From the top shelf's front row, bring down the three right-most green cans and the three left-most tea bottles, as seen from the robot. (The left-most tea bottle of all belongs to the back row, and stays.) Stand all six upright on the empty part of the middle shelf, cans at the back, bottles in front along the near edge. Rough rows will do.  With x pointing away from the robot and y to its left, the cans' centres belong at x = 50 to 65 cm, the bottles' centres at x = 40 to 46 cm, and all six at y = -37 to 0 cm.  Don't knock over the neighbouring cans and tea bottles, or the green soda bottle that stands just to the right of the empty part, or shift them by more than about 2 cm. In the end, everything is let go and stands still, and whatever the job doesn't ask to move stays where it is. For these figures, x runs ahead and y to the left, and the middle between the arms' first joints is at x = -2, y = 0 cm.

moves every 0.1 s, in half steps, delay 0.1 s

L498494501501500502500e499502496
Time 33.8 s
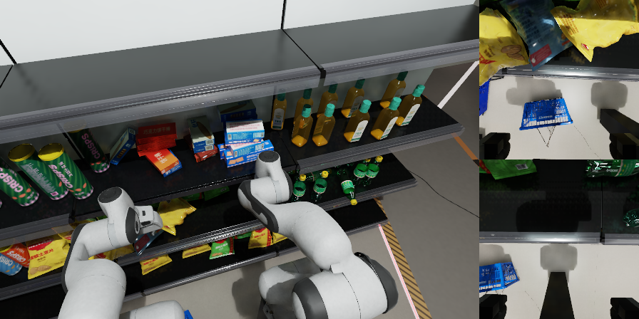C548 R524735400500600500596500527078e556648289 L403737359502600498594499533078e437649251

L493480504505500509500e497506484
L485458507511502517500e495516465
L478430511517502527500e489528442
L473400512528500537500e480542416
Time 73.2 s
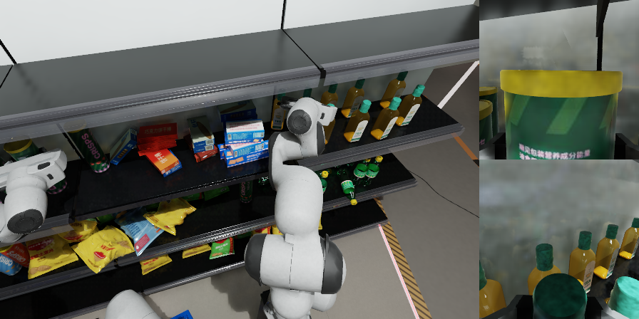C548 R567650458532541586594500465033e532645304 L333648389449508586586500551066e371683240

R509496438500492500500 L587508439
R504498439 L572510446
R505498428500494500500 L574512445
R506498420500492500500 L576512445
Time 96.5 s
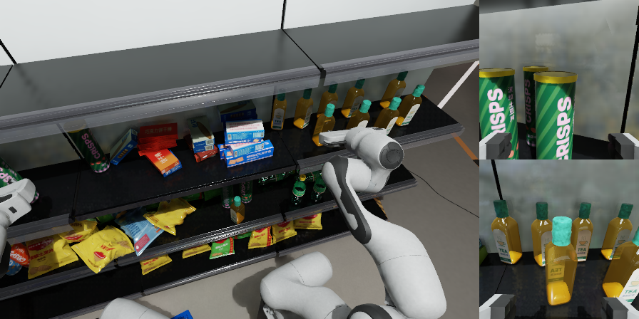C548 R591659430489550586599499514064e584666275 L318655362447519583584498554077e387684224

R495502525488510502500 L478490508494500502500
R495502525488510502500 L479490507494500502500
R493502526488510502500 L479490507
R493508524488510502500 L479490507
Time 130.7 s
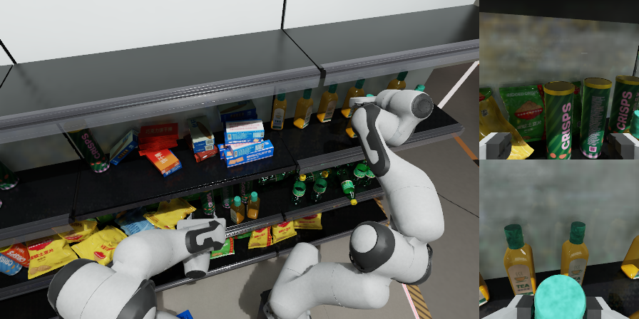C548 R625652466493554584600500509034e594656315 L459750394495528596600500506077e433642284

hold
hold
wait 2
R491498471500496500500
R486494442500490500500
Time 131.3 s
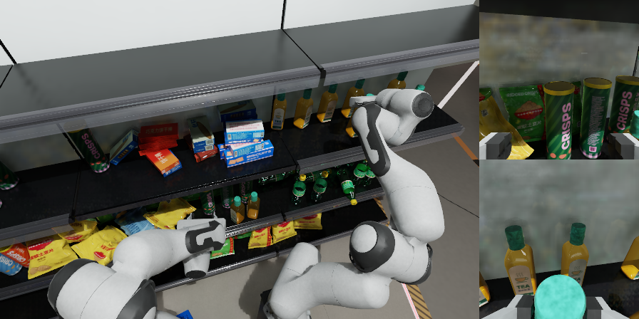C548 R624651466493554584600500509034e593656314 L459750394495528596600500506077e433642284

R487494443500490500500
R484496425501486502500
R480502413503484500500
R473506401504480502500
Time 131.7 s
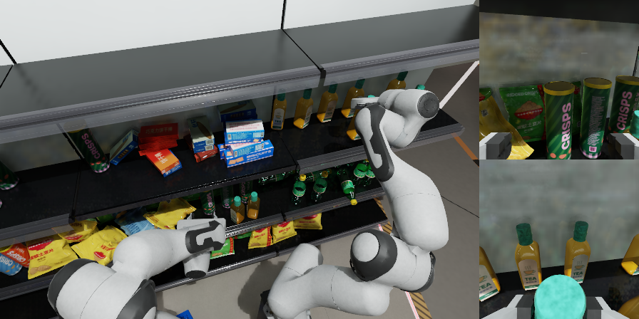C548 R622649456489557582599501513034e594658307 L459750394495528596600500506077e433642284

R477506418506482501500
R474508415507480499500
R470512410506480498500
R465516401504478499500
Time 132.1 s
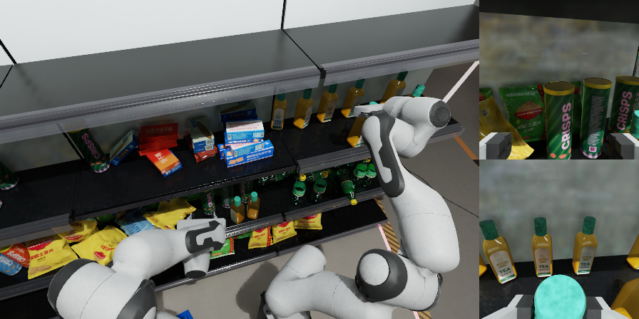C548 R620649445482556581598502520034e595662297 L459750394495528596600500506077e433642284

R471514418506482498500
R468518415506482498500
R466524411506480498500
R461530402505478496500
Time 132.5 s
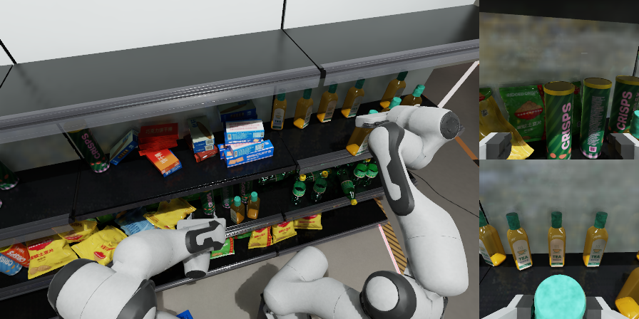C548 R617650435476556579596503527034e596666289 L459750394495528596600500506077e433642284

R467526419505482496500
R464534418507482496500
R461544421507482496500
R456554415506480495500
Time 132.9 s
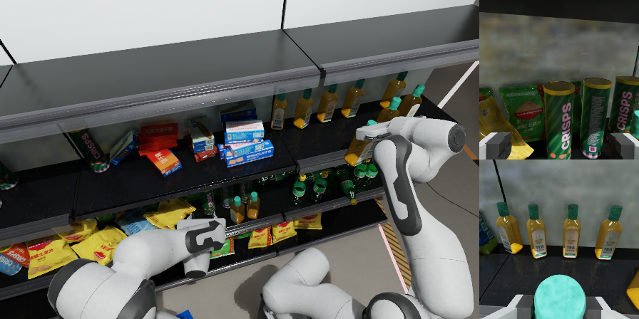C548 R613653425469556577594503535034e597673280 L459750394495528596600500506077e433642284

R463544430505484496500
R459554435507484496500
R457564442507484496500
R453578443507482496500
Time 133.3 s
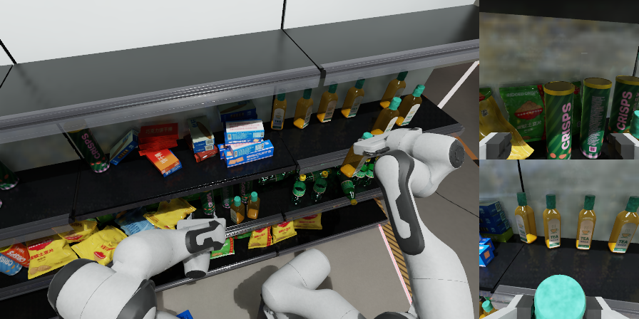C548 R608660416463556574590503542034e597680272 L459750394495528596600500506077e433642284

R461564452506486495500
R464572462507488496500e495558453
R466580471507490496500
R464594475506490495500
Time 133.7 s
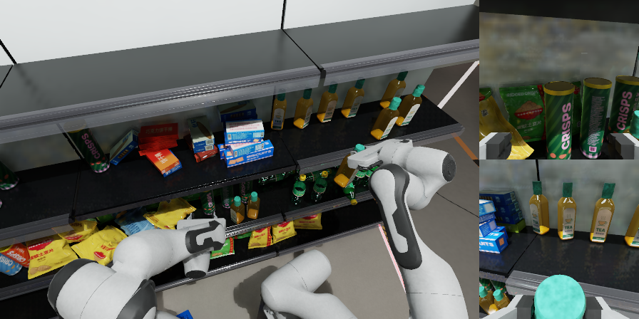C548 R603670411458556572587503549034e597686267 L459750394495528596600500506077e433642284

R470574483507492496500
R467576485507492496500
R467578488509492495500
R465588490509492495500
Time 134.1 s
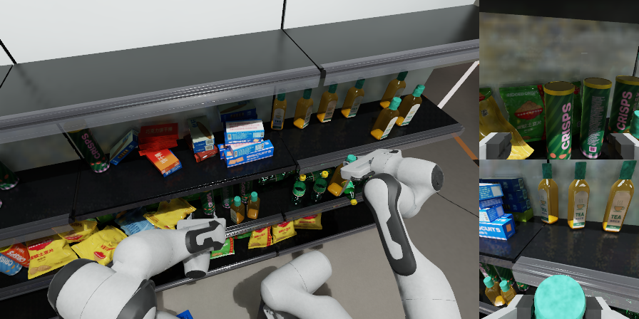C548 R598683410453556568584505554034e597690264 L459750394495528596600500506077e433642284

R471572490511494494500
R468574490511494494500
R465576490511492494500
R461586491509490495500
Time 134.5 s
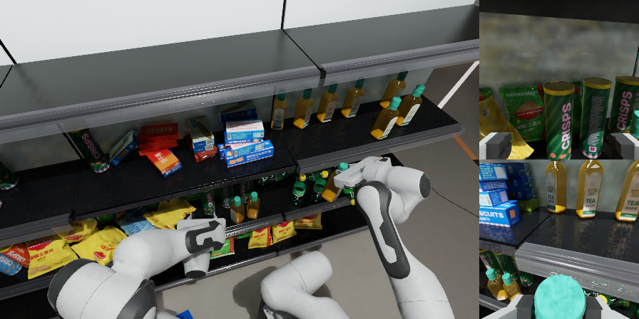C548 R595693410451557566582504557034e597693262 L459750394495528596600500506077e433642284

R467568491510494497500
R464568494512492495500
R459570495512492495500
R455580496512488495500
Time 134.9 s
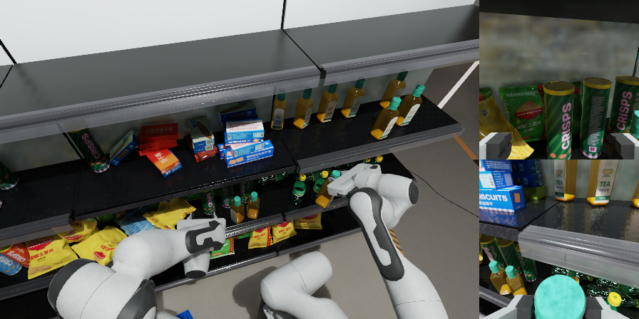C548 R590706410447556563579505562034e598696262 L459750394495528596600500506077e433642284

R462564495512492495500
R458564496512490495500e498526488
R452564498512488495500e503522495
R446572501509486495500
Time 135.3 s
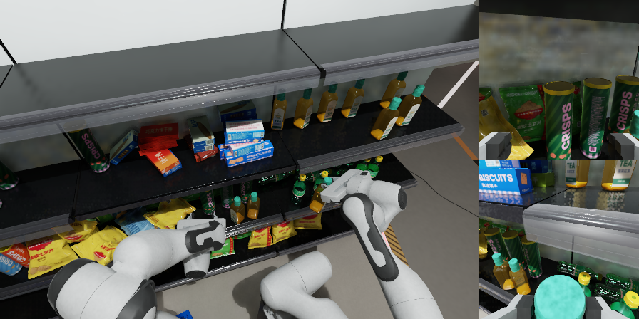C548 R586715410443555561575504566034e599698262 L459750394495528596600500506077e433642284

R456560503509490495500
R451560509509488495500
R444562517508486494500
R435568525508484494500
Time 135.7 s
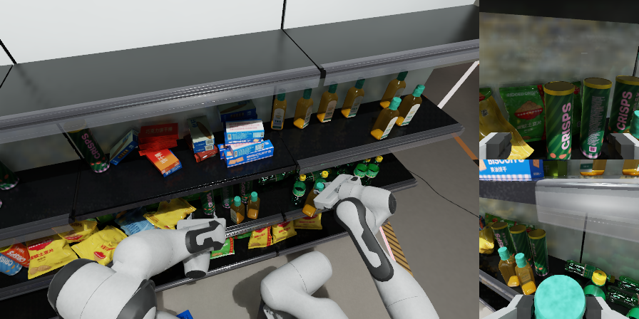C548 R579724410439554558571505571034e601700263 L459750394495528596600500506077e433642284

R445556522506488492500
R442556527506490492500
R442560530505490491500
R434568533504490489500
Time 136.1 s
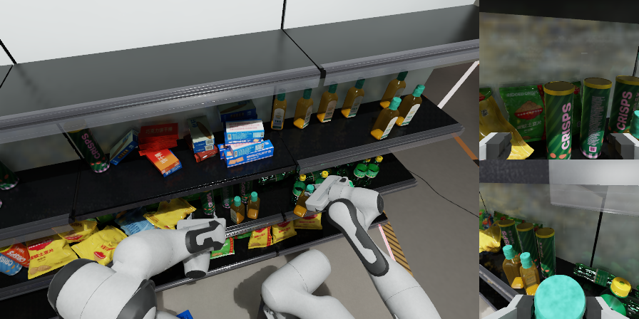C548 R570732414433552554565505576034e607700269 L459750394495528596600500506077e433642284

R448558528504492489500
R443556531503494487500
R441554536503494487500
R431558539503494487500e539462592
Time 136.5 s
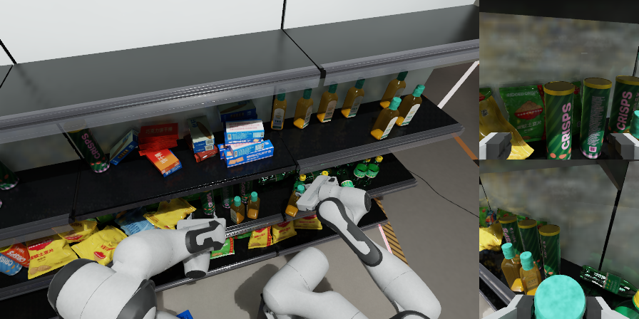C548 R563738418432552552562505578034e612698278 L459750394495528596600500506077e433642284

R443548531504496489500e531470578
R438548535502498490500
R438544538502500490500
R432548543502500490500
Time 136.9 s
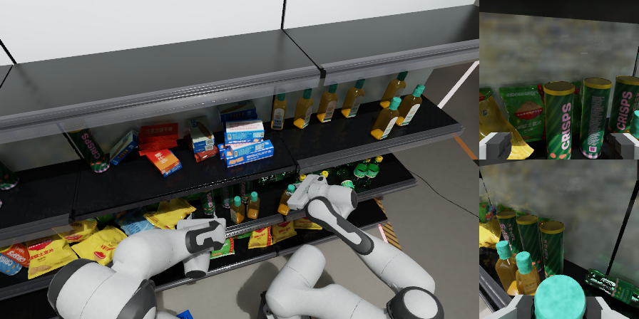C548 R552745425430551550560503580034e618695292 L459750394495528596600500506077e433642284

R446540535502500490500
R444544536500500490500
R448546538500500490500
R449546539502500490500
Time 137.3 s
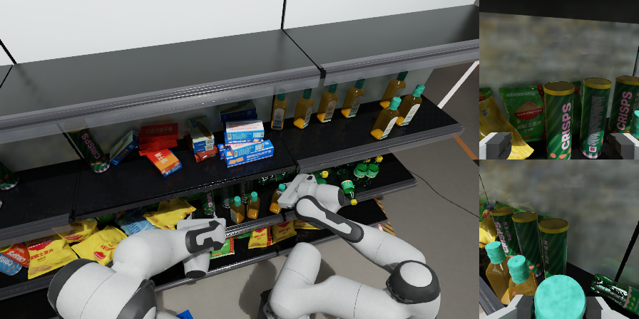C548 R545751429430552549559503581034e621692305 L459750394495528596600500506077e433642284

R457538533502500490500
R465536526502500490500
R475534520502500490500
R483532514502502493500
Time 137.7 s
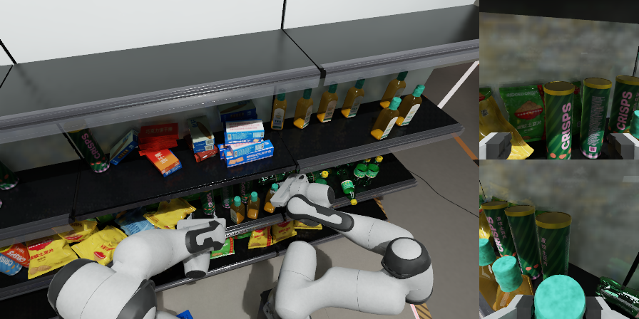C548 R538757434430553548558503581034e622690318 L459750394495528596600500506077e433642284

R486528511502502493500
R488520507505502493500
R491516505505500493500
R496516501505500493500
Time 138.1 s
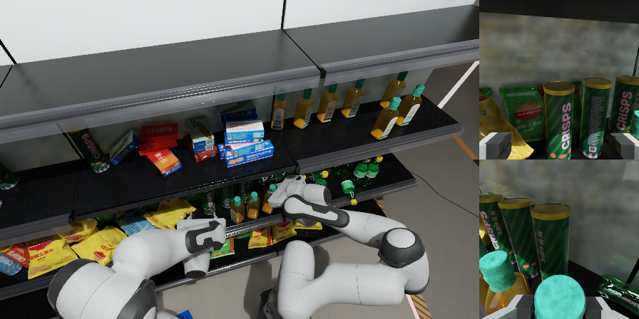C548 R537761435430553548559504581034e622690323 L459750394495528596600500506077e433642284

R497514500505500493500
R497514500506500492500
R496512498506500492500
R494510499506500492500
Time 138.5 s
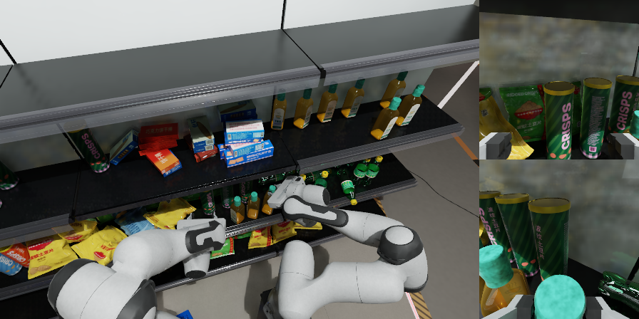C548 R537764435431554548559505580034e622691325 L459750394495528596600500506077e433642284

R496508498506498492500e497496515
R496506498506498492500e496496511
R497502500505500493500
R494498499505500496500
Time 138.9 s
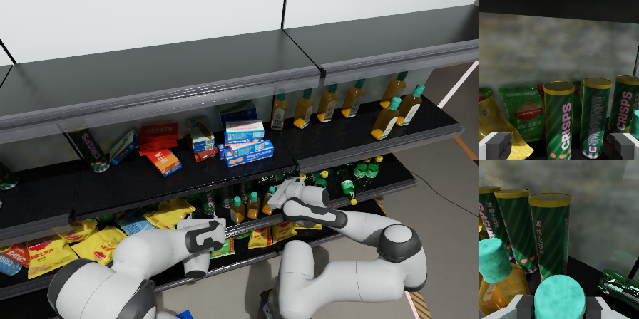C548 R537765435431554548559503581034e622691326 L459750394495528596600500506077e433642284

R493494501
R492496499
R493496501
R494498499
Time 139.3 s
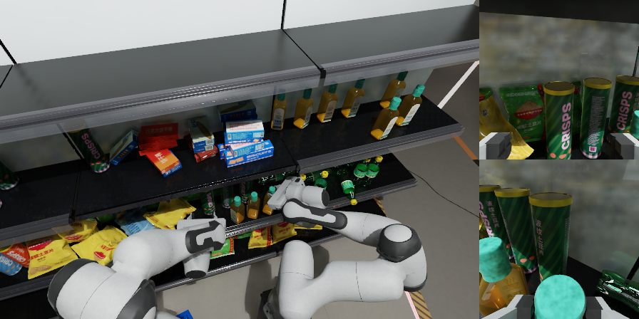C548 R537765435431554549559501581034e622692326 L459750394495528596600500506077e433642284

hold
hold
R503500497
R503500497
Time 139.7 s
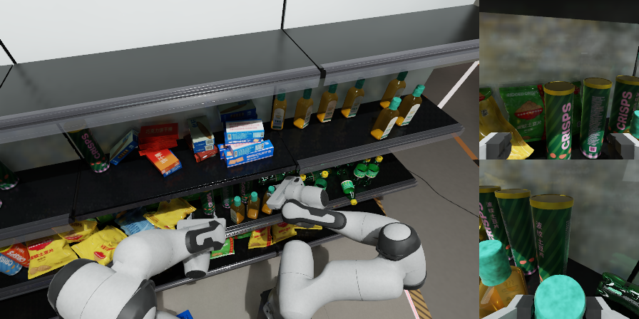C548 R536765435432554549559500581034e622691327 L459750394495528596600500506077e433642284

hold
hold
hold
hold
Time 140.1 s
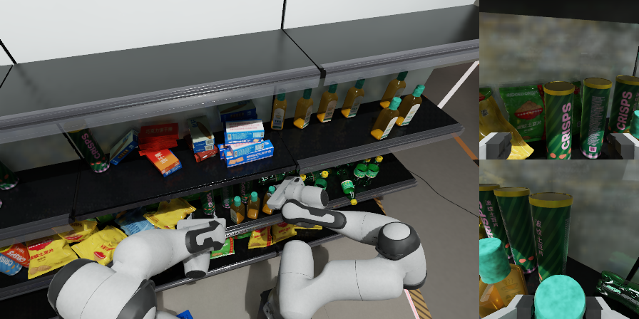C548 R537765435432555549559500581034e622691327 L459750394495528596600500506077e433642284

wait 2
R499498498500500500534
R499498498500500500534
R499498498500500500523
hold
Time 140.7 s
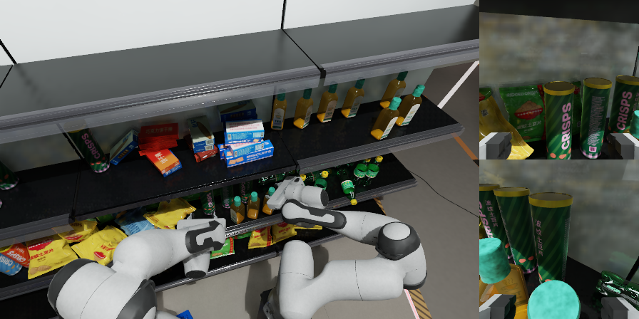C548 R537765435432555549559500581067e622691327 L459750394495528596600500506077e433642284

hold
hold
hold
hold
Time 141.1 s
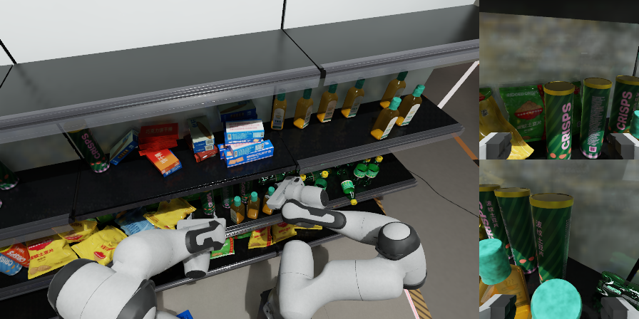C548 R536765435432554549559500581064e622691326 L459750394495528596600500506077e433642284

R515494487
R532488476
R554470458
R569456446
R574432442
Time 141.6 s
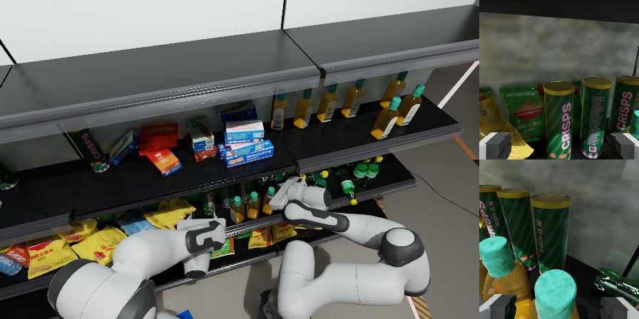C548 R542762432434557549560501580064e621690316 L459750394495528596600500506077e433642284

R572412443504498505500
R554402455508496509500
R540398467510496512500
R520408481510496515500
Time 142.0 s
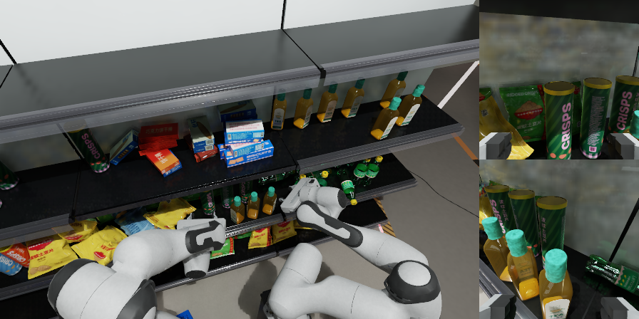C548 R554752423437561548560499580064e617689296 L459750394495528596600500506077e433642284

R510418490508496516500
R499440496508496516500e509568461
R496458501507496515500e514560476
R494470502507494515500
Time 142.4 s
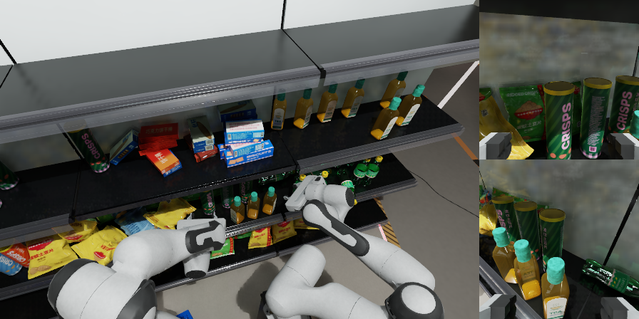C548 R555746422436560549561499580064e615692287 L459750394495528596600500506077e433642284

R496474501506494513500
R497474503506496513500
R498474504507496512500
R501476504507496512500
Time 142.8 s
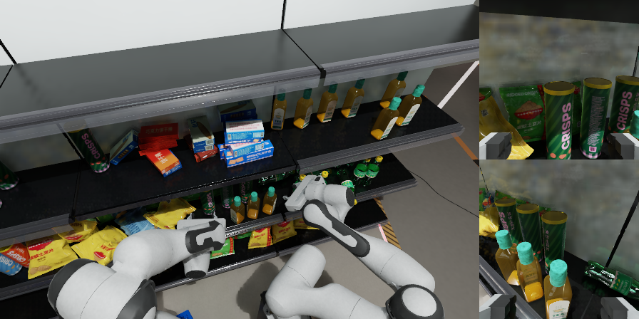C548 R554745421435558548559500580064e616695286 L459750394495528596600500506077e433642284

R502478506506498511500
R505484506506498508500
R504490505504500505500
hold
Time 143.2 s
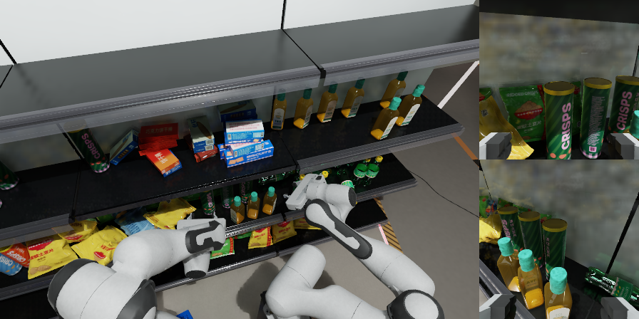C548 R555742422432554549559501581064e617699285 L459750394495528596600500505077e433642284

hold
R500506500
R500506500
R500506500
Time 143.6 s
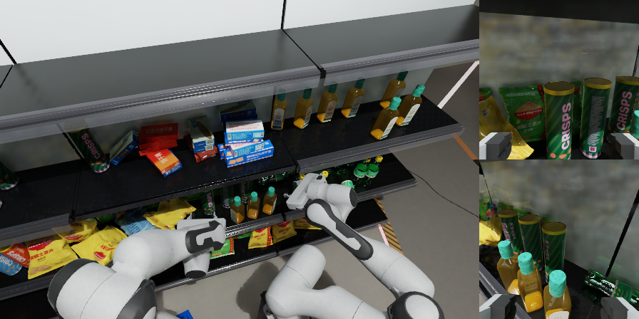C548 R555742422432554550559501581064e617700285 L459750394495528596600500505077e433642284

R500506500
R500506500
R500506500
R500506500
